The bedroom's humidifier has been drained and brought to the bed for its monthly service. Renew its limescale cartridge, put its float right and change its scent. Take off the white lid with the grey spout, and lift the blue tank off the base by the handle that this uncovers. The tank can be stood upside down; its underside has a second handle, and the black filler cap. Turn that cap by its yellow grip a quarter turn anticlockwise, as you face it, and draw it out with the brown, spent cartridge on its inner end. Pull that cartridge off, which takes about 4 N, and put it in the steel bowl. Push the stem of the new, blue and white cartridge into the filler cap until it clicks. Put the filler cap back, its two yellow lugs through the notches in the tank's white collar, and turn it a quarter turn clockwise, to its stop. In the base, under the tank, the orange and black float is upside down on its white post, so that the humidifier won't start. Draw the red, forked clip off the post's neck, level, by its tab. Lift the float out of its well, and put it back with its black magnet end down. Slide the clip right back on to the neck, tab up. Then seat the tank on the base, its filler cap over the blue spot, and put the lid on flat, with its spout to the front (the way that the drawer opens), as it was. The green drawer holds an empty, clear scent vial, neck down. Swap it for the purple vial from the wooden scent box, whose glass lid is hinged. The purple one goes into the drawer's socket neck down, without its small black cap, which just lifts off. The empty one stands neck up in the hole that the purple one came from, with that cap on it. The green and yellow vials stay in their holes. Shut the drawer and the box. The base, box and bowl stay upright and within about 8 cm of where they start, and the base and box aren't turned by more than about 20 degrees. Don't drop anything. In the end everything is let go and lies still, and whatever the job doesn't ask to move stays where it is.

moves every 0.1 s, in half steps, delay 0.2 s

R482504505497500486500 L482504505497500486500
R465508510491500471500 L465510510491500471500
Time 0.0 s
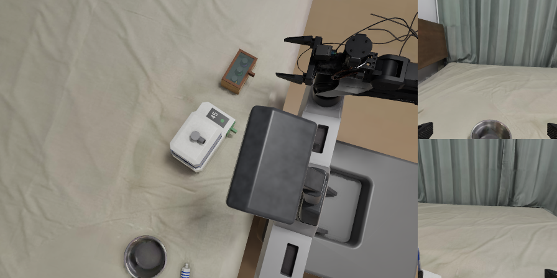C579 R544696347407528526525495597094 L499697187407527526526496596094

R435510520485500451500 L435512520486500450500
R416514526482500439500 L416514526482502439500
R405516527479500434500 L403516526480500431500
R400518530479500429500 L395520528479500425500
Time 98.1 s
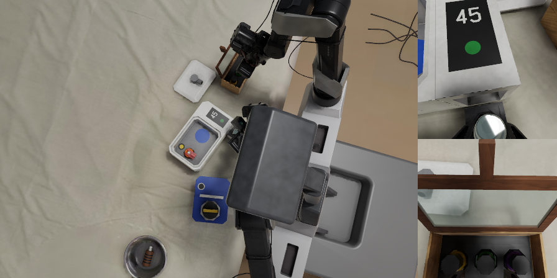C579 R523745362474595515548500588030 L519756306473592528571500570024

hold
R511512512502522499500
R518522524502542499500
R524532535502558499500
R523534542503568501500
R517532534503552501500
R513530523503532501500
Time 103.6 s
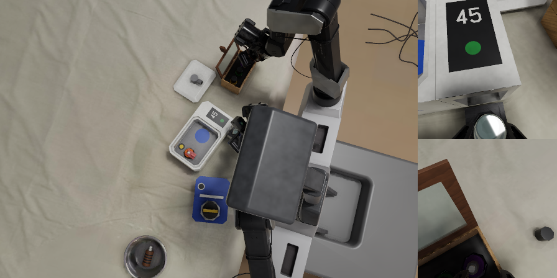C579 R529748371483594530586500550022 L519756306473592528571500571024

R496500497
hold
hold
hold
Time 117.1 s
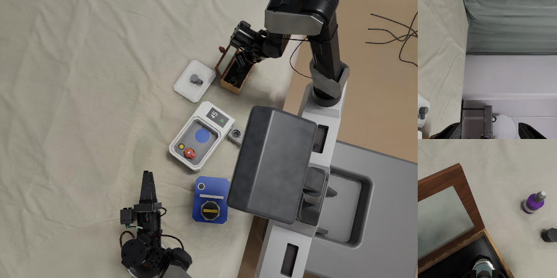C579 R527748371483594530586500551012 L458697268493500600500400500047

hold
R497506499
R496510497
R498516496500498500490
R500518496
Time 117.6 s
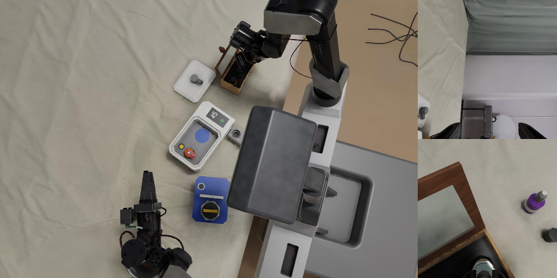C579 R527749371482594530586500551012 L458697268493500600500400500047

R503514496
R504512498
R502514499
R502516499
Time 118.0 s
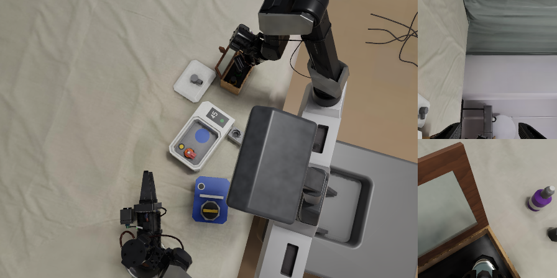C579 R527751370482594529586501552012 L458697268493500600500400500047

R504514498
R504514498
R502516499
R502518499
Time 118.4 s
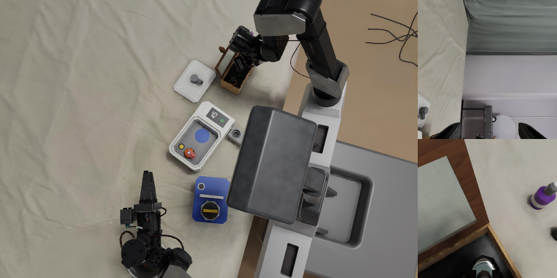C579 R526754370481594529586501552012 L458697268493500600500400500047

R504514498
R504514498
R502514499
R502518499
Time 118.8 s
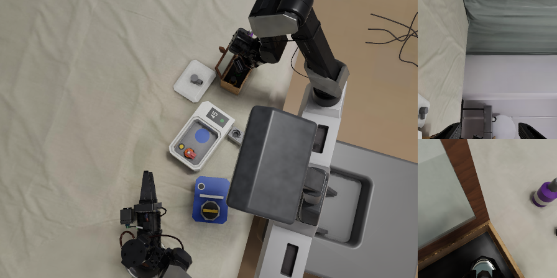C579 R526756370481594529586501552012 L458697268493500600500400500047

R502514499
R500500500500500500490
R500500500
R500498500
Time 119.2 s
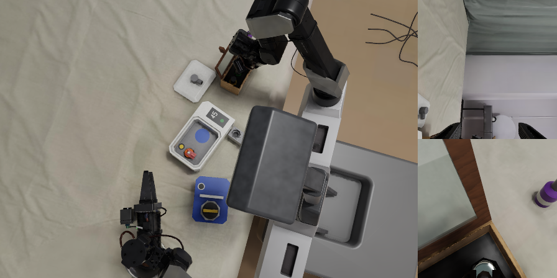C579 R526757371480593530586501552012 L458697268493500600500400500047

hold
hold
hold
hold
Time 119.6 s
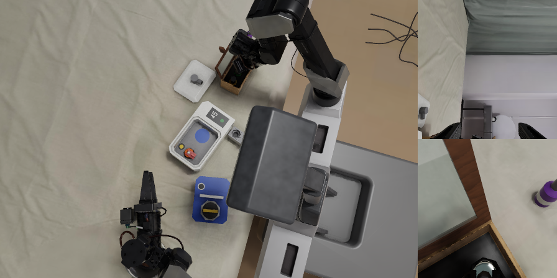C579 R526757371481593530586501552012 L458697268493500600500400500047

R500500500501500502514
R500498500501500502512
R500500500500500500509
hold
R495470503502500504500
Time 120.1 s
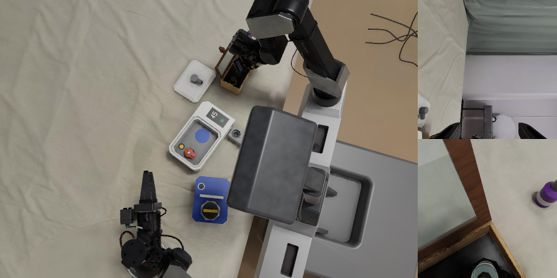C579 R526757371481593530586501552022 L458697268493500600500400500047

R487438505503500505500
R485436510504500507500
R488448511504500507500
R503476514500500500500
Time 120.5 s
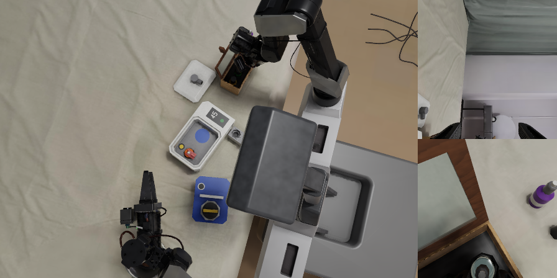C579 R525750371480593531586502552022 L458697268493500600500400500047

R507488521
R517498559502504499500
R528504588501508497500
R535506622503512496508
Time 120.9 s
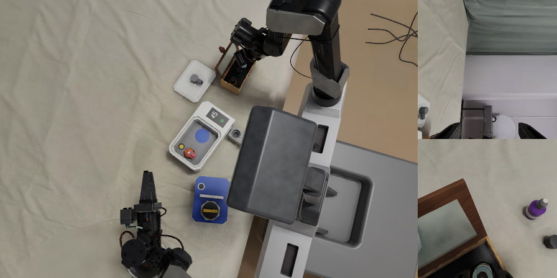C579 R527747375479593530585502553022 L458697268493500600500400500047

R538508636503510496508
R530508604501506497506
R521508564498502496500
R511506524
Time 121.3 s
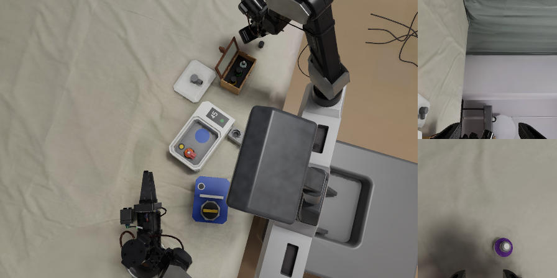C579 R532747397482593532587500550030 L458697268493500600500400500047

R501502511
hold
hold
hold
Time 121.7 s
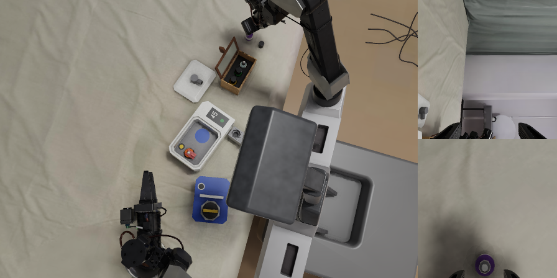C579 R533748399483594530586500550030 L458697268493500600500400500047

R501530502497500499500
R501560502
R504570498
R509566491494500497500
R503534496
R498508501500500500500
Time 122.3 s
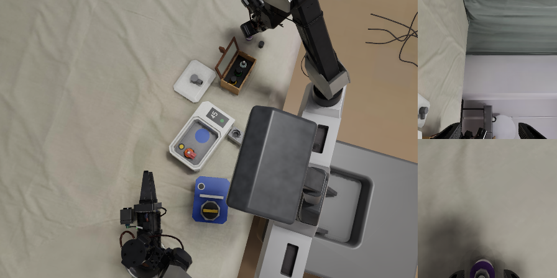C579 R533758401482594530586500551030 L458697268493500600500400500047

R496496502
R496496502
R496498500503500501469
R496500500502500499469
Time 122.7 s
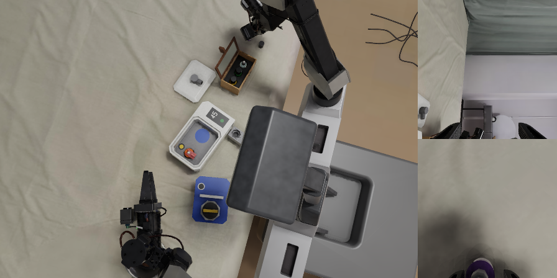C579 R533760401483594529586500550030 L458697268493500600500400500047

R497500499500500500482
R500500500500500500488
R500500500500500500488
R500500500500500500488
